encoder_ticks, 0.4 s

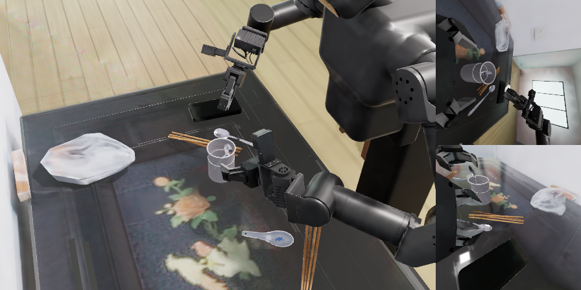R joints 56 -37 -34 -134 -118 42 -35, 250 -296 104, 51 37 -78, -40 -70 -59, 60. L joints 0 39 -41 -122 18 19 -28, 307 -46 127, 22 -93 -31, -97 -23 0, 107. Camera 666 810 1033, -25 -69 -68, -94 34 0
2684,1626,1663,521,709,2529,1651,60,2049,2493,1586,658,2255,2261,1726,107

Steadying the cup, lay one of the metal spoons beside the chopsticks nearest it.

2729,1637,1596,486,667,2545,1636,90,2049,2493,1586,658,2255,2261,1726,106
